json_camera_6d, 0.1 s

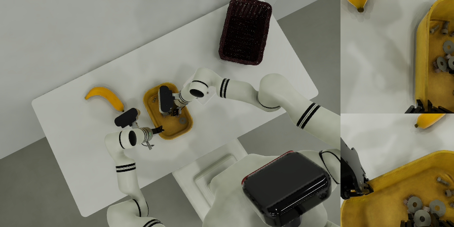R 3 -23 984, -30 22 93, -7 -98 21, 40. L -52 81 954, 28 1 96, 85 -47 -25, 9. Camera 1007, 0 -10 -99
{"right": {"position": [0.003, -0.023, 0.984], "rotation": [-0.953, 0.003, -0.303, -0.069, -0.976, 0.208], "gripper": 0.040}, "left": {"position": [-0.052, 0.081, 0.954], "rotation": [-0.446, -0.884, 0.142, 0.848, -0.468, -0.247], "gripper": 0.009}}

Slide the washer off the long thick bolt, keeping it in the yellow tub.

{"right": {"position": [0.002, -0.022, 0.986], "rotation": [-0.953, 0.001, -0.303, -0.068, -0.975, 0.210], "gripper": 0.039}, "left": {"position": [-0.052, 0.081, 0.954], "rotation": [-0.446, -0.883, 0.143, 0.848, -0.468, -0.248], "gripper": 0.005}}
